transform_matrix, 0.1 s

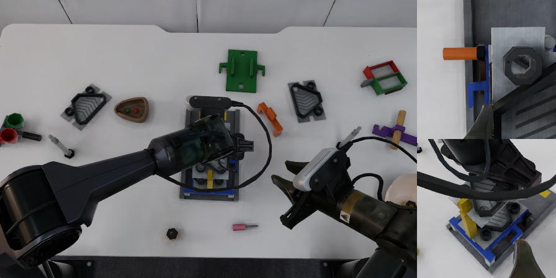R 179 -144 252, 57 58 -58, 68 -73 -6, 33. L 269 -10 163, 31 -1 -95, -5 -100 -1, 79. Camera -1 1 858, 38 0 -92, -1 -100 0
right matrix: 0.461 0.681 0.569 0.179 0.362 -0.730 0.580 -0.144 0.810 -0.062 -0.583 0.252; gripper: 0.033
left matrix: 0.949 -0.045 0.312 0.269 -0.045 -0.999 -0.009 -0.010 0.312 -0.005 -0.950 0.163; gripper: 0.079

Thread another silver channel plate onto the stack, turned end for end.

right matrix: 0.468 0.680 0.565 0.179 0.368 -0.731 0.575 -0.144 0.804 -0.061 -0.592 0.250
left matrix: 0.952 -0.042 0.303 0.268 -0.039 -0.999 -0.017 -0.009 0.303 0.005 -0.953 0.157; gripper: 0.038
